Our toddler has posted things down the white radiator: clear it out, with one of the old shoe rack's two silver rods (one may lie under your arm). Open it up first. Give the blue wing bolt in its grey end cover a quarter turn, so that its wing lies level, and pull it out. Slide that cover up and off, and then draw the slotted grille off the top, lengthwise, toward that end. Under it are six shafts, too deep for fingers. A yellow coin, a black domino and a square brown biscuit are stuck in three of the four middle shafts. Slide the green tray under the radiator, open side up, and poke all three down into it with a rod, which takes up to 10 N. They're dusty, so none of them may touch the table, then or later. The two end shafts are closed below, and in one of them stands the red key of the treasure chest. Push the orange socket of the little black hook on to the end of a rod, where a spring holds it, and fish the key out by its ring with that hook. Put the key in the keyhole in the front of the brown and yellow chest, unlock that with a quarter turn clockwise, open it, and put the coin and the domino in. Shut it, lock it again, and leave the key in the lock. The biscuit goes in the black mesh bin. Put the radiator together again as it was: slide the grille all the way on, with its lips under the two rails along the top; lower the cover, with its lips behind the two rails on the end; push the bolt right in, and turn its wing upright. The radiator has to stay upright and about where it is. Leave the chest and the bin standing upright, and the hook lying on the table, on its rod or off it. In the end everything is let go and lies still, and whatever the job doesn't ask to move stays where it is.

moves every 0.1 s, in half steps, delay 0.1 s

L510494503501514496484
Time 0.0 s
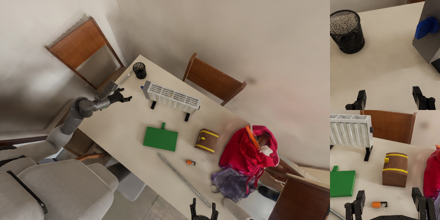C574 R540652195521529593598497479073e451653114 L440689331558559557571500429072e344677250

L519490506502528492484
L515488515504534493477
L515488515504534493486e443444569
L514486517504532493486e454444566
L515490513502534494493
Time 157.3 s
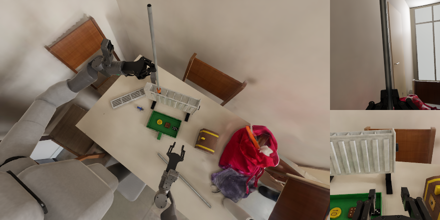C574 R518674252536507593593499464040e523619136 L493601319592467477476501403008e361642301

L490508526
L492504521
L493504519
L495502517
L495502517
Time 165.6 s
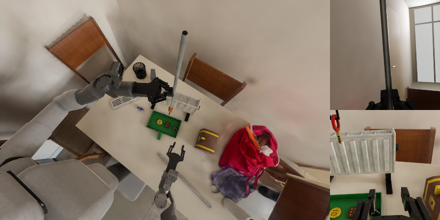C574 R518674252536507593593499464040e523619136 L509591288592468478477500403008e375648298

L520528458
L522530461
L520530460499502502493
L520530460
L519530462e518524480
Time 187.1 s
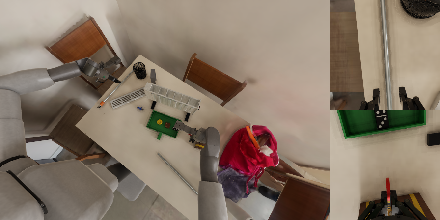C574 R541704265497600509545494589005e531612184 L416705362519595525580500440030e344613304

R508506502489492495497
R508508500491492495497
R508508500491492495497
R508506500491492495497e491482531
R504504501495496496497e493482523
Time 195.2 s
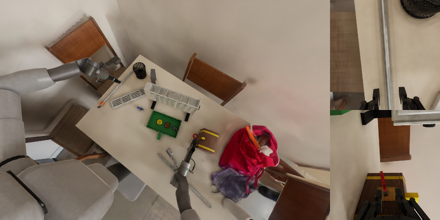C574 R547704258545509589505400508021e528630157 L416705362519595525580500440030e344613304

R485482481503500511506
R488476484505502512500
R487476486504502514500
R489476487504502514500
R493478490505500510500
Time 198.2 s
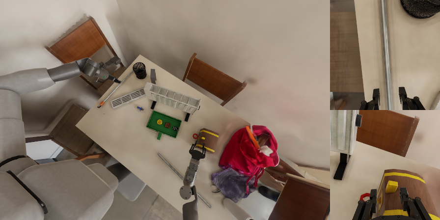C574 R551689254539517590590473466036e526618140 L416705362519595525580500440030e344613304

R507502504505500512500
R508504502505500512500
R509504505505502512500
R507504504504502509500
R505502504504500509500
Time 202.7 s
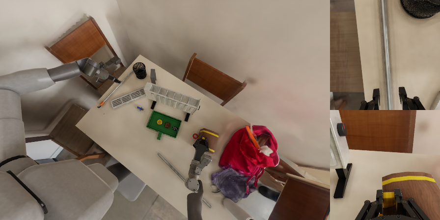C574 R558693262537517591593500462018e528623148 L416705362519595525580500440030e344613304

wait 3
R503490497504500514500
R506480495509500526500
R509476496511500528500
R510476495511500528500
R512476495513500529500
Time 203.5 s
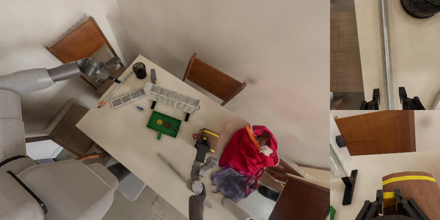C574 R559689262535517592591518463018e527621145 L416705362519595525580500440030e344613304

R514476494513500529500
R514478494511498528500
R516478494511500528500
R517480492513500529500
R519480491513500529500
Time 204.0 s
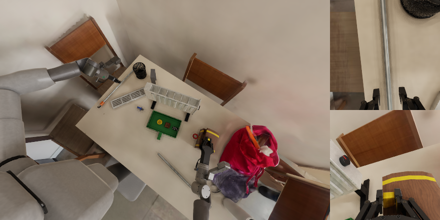C574 R562684260530516594582546466018e526619142 L416705362519595525580500440030e344613304

R519482491513500529500
R521484492513500529500
R522484490511500528500
R524486490511500528500
R524488490513500529500
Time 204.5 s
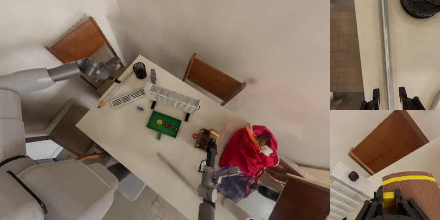C574 R567679258526513596567569473018e526618140 L416705362519595525580500440030e344613304

R524488490513500529500
R526490489513500529500
R524492490511500528500
R516496494506500516500
R514498494506500514500
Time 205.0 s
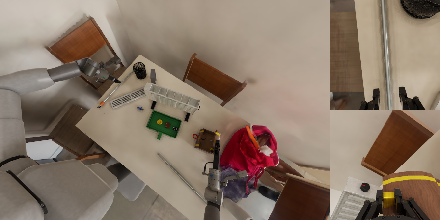C574 R572677256523509597547586481018e526618140 L416705362519595525580500440030e344613304

R519496493509502519500
R517498492507500519500e495514496
R516498494506500516500e495516494
R517500492508502517500
R514500494508502515500
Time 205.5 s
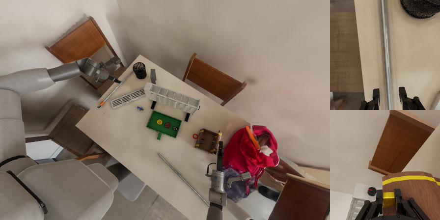C574 R576676255522507597533593486018e525621140 L416705362519595525580500440030e344613304

R512500495507500512500
R512500495505500512500
R512502495505500512500
R510502495505500512500
R510502495505502512500
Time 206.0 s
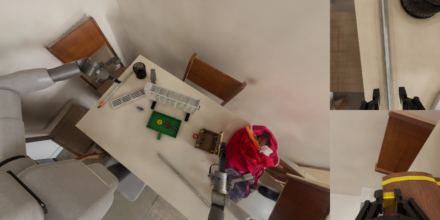C574 R579676254521504598523597491018e524625139 L416705362519595525580500440030e344613304

R509502496504502509500
R509502496504500509500
R509502496504500509500
R509502496504502509500
R509502496505502510500
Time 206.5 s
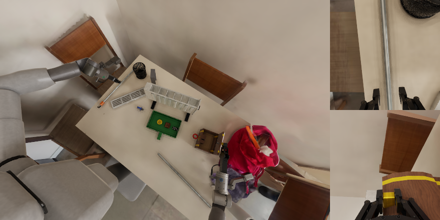C574 R581676253521503598514599494018e523629139 L416705362519595525580500440030e344613304

R510502495505500512500
R510502495505500512500
R507502496504500509500
R505502497502500507500
hold
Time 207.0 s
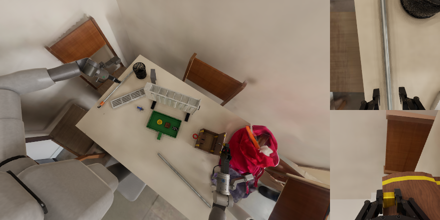C574 R583676252521502598506600497018e521633139 L416705362519595525580500440030e344613304

Re494512498
Re494510498
hold
hold
hold
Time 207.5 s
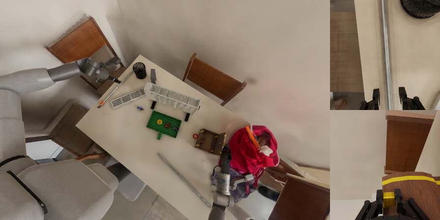C574 R583676252521502598505600497018e520634138 L416705362519595525580500440030e344613304

R500500500502500501514
R500500500502500501509
R501500498500502500506
hold
hold
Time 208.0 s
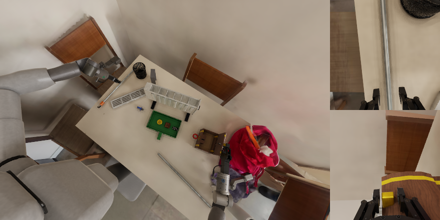C574 R583677252522501598505600498027e520634138 L416705362519595525580500440030e344613304

hold
R505492491501500498513
R507486481501500498513
R509484476500500500509
R507486475e490498483
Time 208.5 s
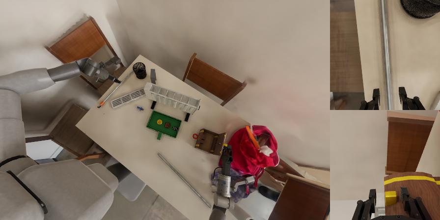C574 R584675249522501598505600498039e520633137 L416705362519595525580500440030e344613304

R508486473e489502482
R508488473
R506492479
R502482486
R501474490e490496483
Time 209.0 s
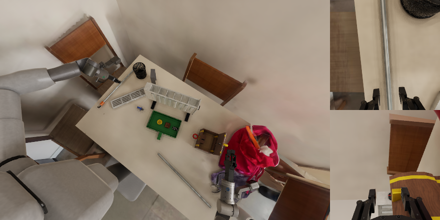C574 R586672244522501598505600498040e519631133 L416705362519595525580500440030e344613304

R500470492e489496482
R499472489
R497474489
R499472489
R498472491
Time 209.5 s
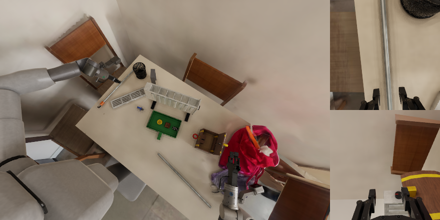C574 R586665241522501598505600498040e517629129 L416705362519595525580500440030e344613304

R500480494
R499492496
Re494512498
Re494512498
hold
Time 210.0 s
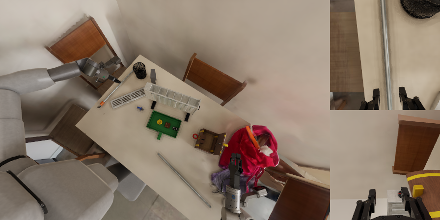C574 R586661240522501598505600498040e515629127 L416705362519595525580500440030e344613304

hold
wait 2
R478496525495492496500e505496504
R426490575479474486500e515482513
R376476614467458470500e527464520
R356468610462454458500e528450518
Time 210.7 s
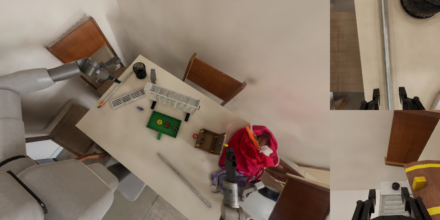C574 R576662249511511599512598487040e517628128 L416705362519595525580500440030e344613304

R375472579463462456500e521450512
R419478543476478468500e513464506
R468484518492492485500e506484502
R493496504
hold
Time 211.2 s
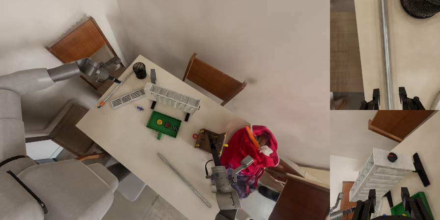C574 R554658263495532594540587472040e521620131 L416705362519595525580500440030e344613304

hold
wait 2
R498508501e499504502
R488530505495498503500e500516506
R471558514486498504500e502530513
R455582525480496503500e504542522
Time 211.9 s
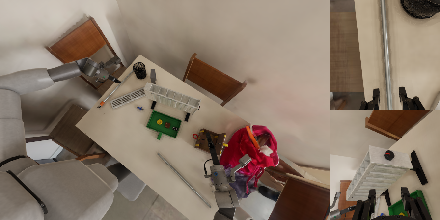C574 R553663264494536593540586469040e521622132 L416705362519595525580500440030e344613304

R431594536479492502500e505550533
R408606546475488501500e507556548
R386604557471482498500e509558561
R367598564469476493500e511556578
R356584567469470485500e513548591
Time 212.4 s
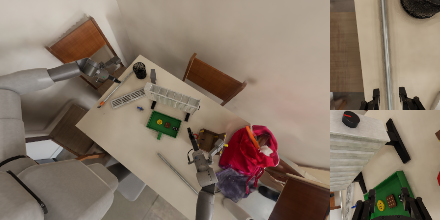C574 R533690273487558580545576452040e522634143 L416705362519595525580500440030e344613304

R351568561472466475500e512536601
R359552555474464468500e513522608
R374538547474462461500e511508613
R397522539478462454500e508494615
R422506532483466449500e504482607
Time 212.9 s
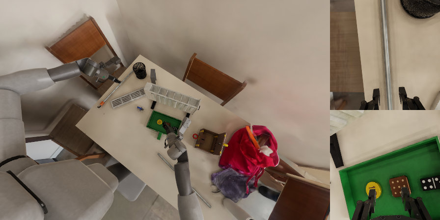C574 R500707285487582556576545453040e525641168 L416705362519595525580500440030e344613304

R445498526488470449500e501474596
R462490522493472452500e498470585
R479486517495478459500e497470568
R488486511497484468500e496476549
R493488508499490481500e497484530
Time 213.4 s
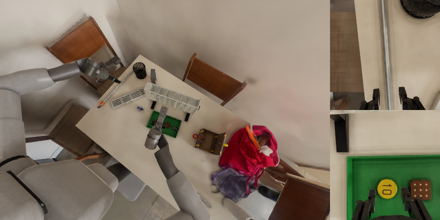C574 R490707289511587548595505469040e525635189 L416705362519595525580500440030e344613304

R496494505500496494500e499492512
hold
hold
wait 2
R500508500500500500510
R500516500500500500510
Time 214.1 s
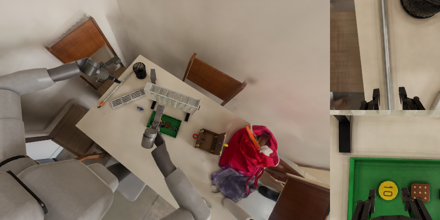C574 R490706290514587548596500472042e524634192 L416705362519595525580500440030e344613304

R498520499500500500507
R499520498
R499518498
R499518498
R498516499
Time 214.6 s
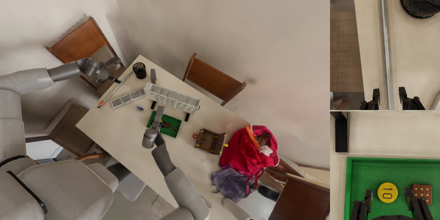C574 R490709290514586548596500472050e524635192 L416705362519595525580500440030e344613304

R498514499
R499512498
R499512498
R499512498
R498512499
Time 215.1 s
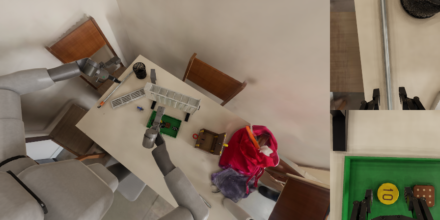C574 R490712290514586548596500472050e523636192 L416705362519595525580500440030e344613304

R496514499
R498512499
R499512498e501496504
R499510498e501496504
R500508500
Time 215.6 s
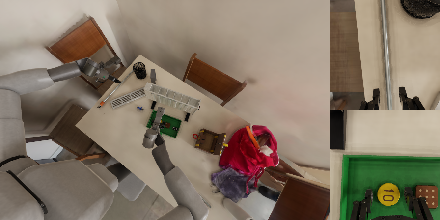C574 R490714290514587548596500472050e523636193 L416705362519595525580500440030e344613304

R499508502
R500508500
R499506498500500500494
R499504498500500500494
R498502499500500500488
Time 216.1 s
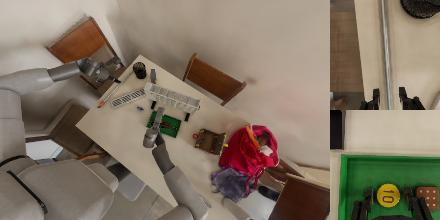C574 R490715290514586548596500472047e523636193 L416705362519595525580500440030e344613304

R498502499500500500488
R498502499500500500488
R499502498500500500488
R499502498500500500488
R499502498500500500494
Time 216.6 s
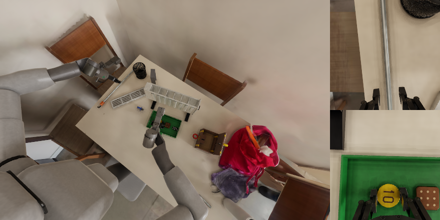C574 R490715290514586548596500472035e523636193 L416705362519595525580500440030e344613304

R499502498500500500494
R499502498500500500494
R499502498500500500504
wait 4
R501490498
R500478500
R501468504
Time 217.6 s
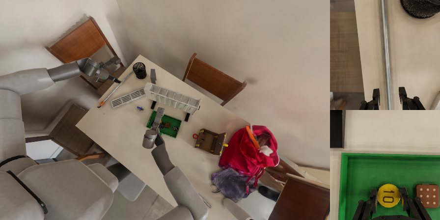C574 R490715289514587548596499472035e523636193 L416705362519595525580500440030e344613304

R502460509
R502460507
R502462507
R504476507
R502486507
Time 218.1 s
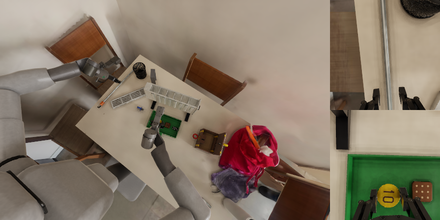C574 R489708289514587548596499472035e524634193 L416705362519595525580500440030e344613304

R503492505
R503492505
R502492507
R500492506
R500492506
R500492506
R500492506
R500492506
R501494504
R501496502
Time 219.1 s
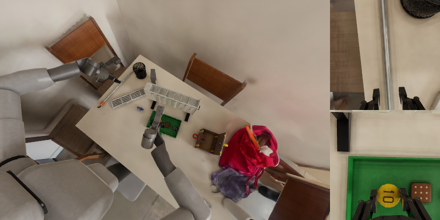C574 R490707290515586548596499472035e525633193 L416705362519595525580500440030e344613304

hold
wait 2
R503498503500498500500e502494501
R510492509501492496500e506484502
R525488515505484491500e511468499
R540480520506476487500e516452496
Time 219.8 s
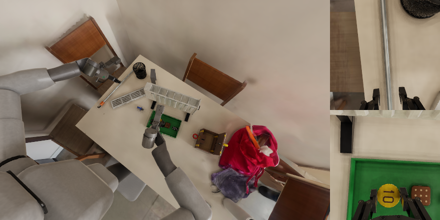C574 R490706292513586550597499477035e525630193 L416705362519595525580500440030e344613304

R554478514503472484500e519438493
R566474509499470481500e519428491
R576474495495470480500e517422486
R587474481492472479500e514420479
R595474467487474480500e512422474
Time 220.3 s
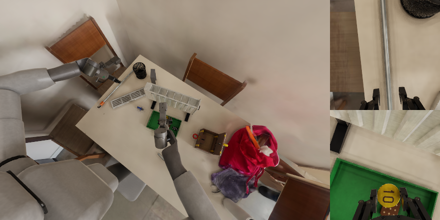C574 R502700293510584553599486504035e529615190 L416705362519595525580500440030e344613304

R598474455482480482500e508426471
R600474448480486484500e504432470
R591474445481492486500e503442470
R580476448484496489500e500452471
R560482457487498494500e498466477
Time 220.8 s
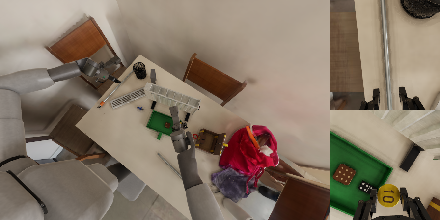C574 R523695281513591540594476523035e531599184 L416705362519595525580500440030e344613304

R539488472493500496500e500480485
R520494489e500492494
R507500496
hold
hold
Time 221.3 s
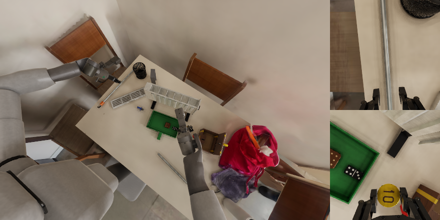C574 R530693276515592537594475524035e531595181 L416705362519595525580500440030e344613304

hold
R504502501e500500500
R510498507502498499500e500500500
R521494514505494497500e501502496
R532492518506490495500e502504494
R543492519508488494500e502506492
R547492518507484492500e503506490
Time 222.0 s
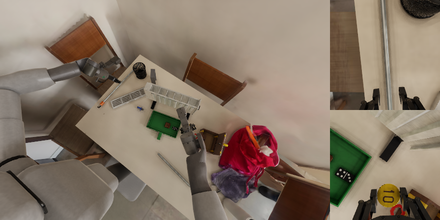C574 R534691279515590541591472529035e531595180 L416705362519595525580500440030e344613304

R554494509503482490500e503508490
R558496502501480490500e503508488
R562498493497480489500e503508488
R564502479493478488500e503508488
R565506469489478487500e501506488
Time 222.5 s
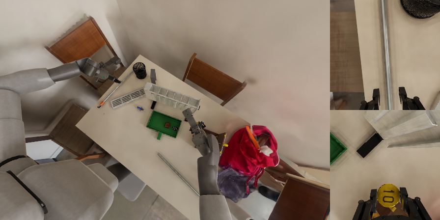C574 R548689280515588544580463546035e532597178 L416705362519595525580500440030e344613304

R569512457484480485500e503506488
R567514449479482486500e503508490
R562512445481486488500e503508490
R557510448481488488500e501506490
R548510449482490491500e502504494
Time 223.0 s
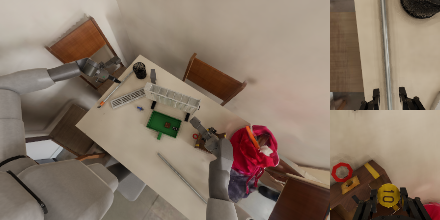C574 R564691268520592533565463566035e532598175 L416705362519595525580500440030e344613304

R536508461487494494500e501504496
R524504474491498495500e501502496
R511502491e500502500
hold
hold
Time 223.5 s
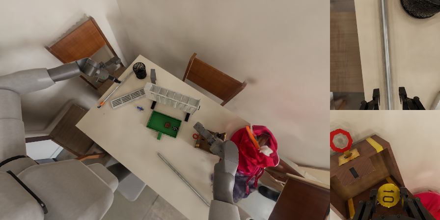C574 R571692262523594526561466571035e532599174 L416705362519595525580500440030e344613304

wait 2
R498512499
R499520498
R499522498
R500520500
R500520500
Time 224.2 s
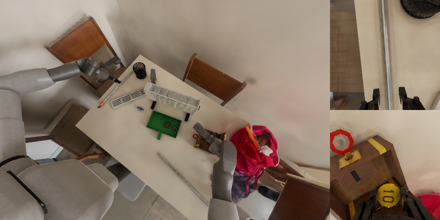C574 R571696261523594526561466571035e532600175 L416705362519595525580500440030e344613304

R498520499
R498516499
R498514501
R499514502
R498512499
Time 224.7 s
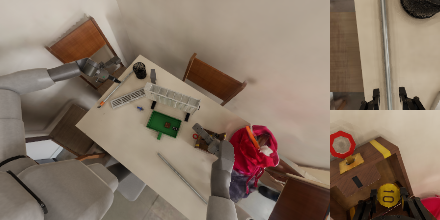C574 R571700261523594526561466571035e532602176 L416705362519595525580500440030e344613304

R498512499
R500510500
R500510500
R499506502
R498508501
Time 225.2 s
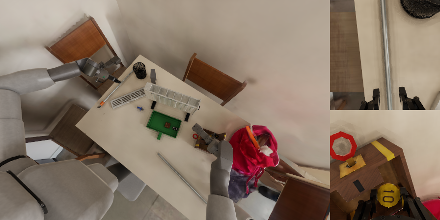C574 R571702261523594525561466571035e532603177 L416705362519595525580500440030e344613304

R498508501
R498510499
R499510502
R499510502
R498508501
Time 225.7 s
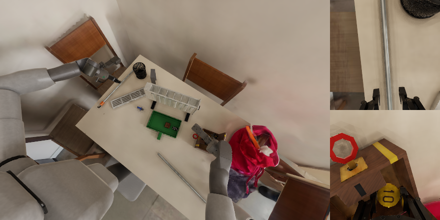C574 R571704261523594525561466571035e532604177 L416705362519595525580500440030e344613304

R498508499
R498508499
R499504502
hold
hold
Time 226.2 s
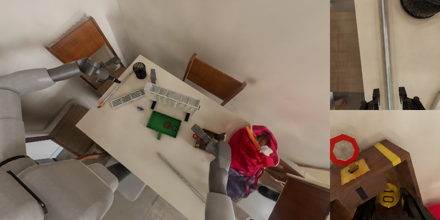C574 R571706261523594525561466571035e532605178 L416705362519595525580500440030e344613304

hold
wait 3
R498502499499500502514
R500500500499500502507
hold
hold
